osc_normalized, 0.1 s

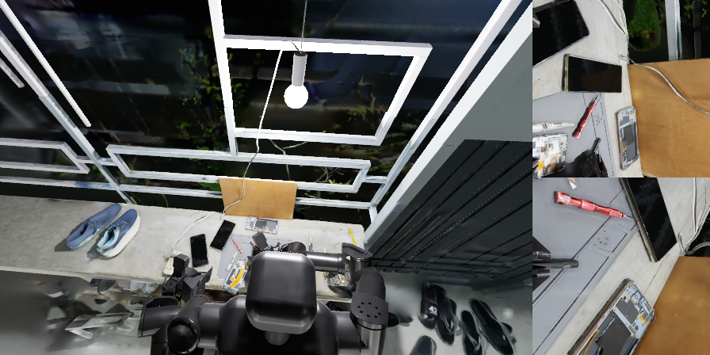R 390 105 18, 54 46 -70, 65 -76 0, 8. L 255 322 164, 78 -24 -58, -28 -96 3, 105. Camera -73 19 1199, 62 4 -79, 6 -100 0

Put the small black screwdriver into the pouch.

[0.013, 0.003, 0.017, 0.006, -0.011, -0.005, 1.00, 0.000, 0.000, 0.000, 0.000, 0.000, 0.000, -1.00]
